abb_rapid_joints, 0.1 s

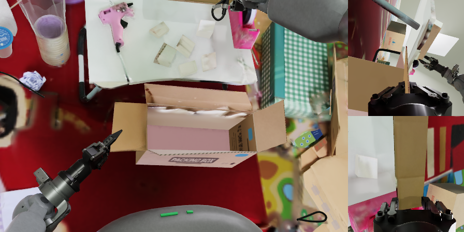R joints 34 87 -126 43 67 -27 -19, 792 -200 318, 56 -20 -80, 82 -2 57, 45. L joints 56 -60 15 -46 -109 31 63, 419 131 174, 68 -73 7, 13 21 97, 8. Camera 140 201 1079, 33 -23 -91, -8 -97 22
T_ROB_R: MoveAbsJ [34.3,87.4,-126.1,42.7,66.6,-26.8,-19.4], vmax, fine, tool0;
T_ROB_R: g_MoveTo 44.5;
T_ROB_L: MoveAbsJ [56.1,-59.9,14.8,-45.6,-109.2,31.4,63.3], vmax, fine, tool0;
T_ROB_L: g_MoveTo 7.7;

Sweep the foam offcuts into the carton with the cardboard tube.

T_ROB_R: MoveAbsJ [34.1,87.2,-126.0,42.4,66.4,-25.8,-19.5], vmax, fine, tool0;
T_ROB_R: g_MoveTo 28.6;
T_ROB_L: MoveAbsJ [56.4,-59.3,14.7,-46.9,-110.8,32.1,61.2], vmax, fine, tool0;
T_ROB_L: g_MoveTo 0.0;
